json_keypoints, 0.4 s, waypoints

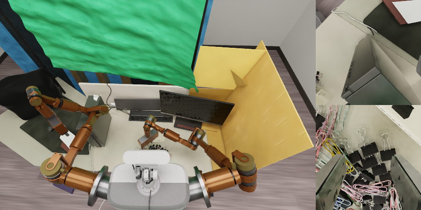R 331 43 70, 0 0 -100, 63 -78 0, 31. L 282 534 429, -3 3 -100, 70 71 0, 84. Camera -144 -50 1318, 56 2 -83, 0 -100 -2
{"right": {"points": [331.0, 42.6, 189.9, 315.3, 62.8, 69.9, 347.4, 22.7, 69.9]}, "left": {"points": [285.4, 529.7, 548.6, 318.0, 571.0, 428.8, 245.4, 496.7, 428.6]}}

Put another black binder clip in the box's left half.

{"right": {"points": [337.0, 42.2, 152.6, 320.2, 60.7, 32.5, 356.0, 23.7, 32.8]}, "left": {"points": [285.6, 529.7, 548.6, 318.0, 570.9, 428.8, 245.4, 496.7, 428.6]}}
